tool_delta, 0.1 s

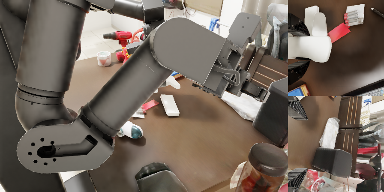R 261 325 512, 56 58 59, 72 3 -70, 105. L 76 508 860, 13 99 0, -13 2 99, 59. Camera 598, 0 56 83, 100 1 0

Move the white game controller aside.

L485504501498502480459
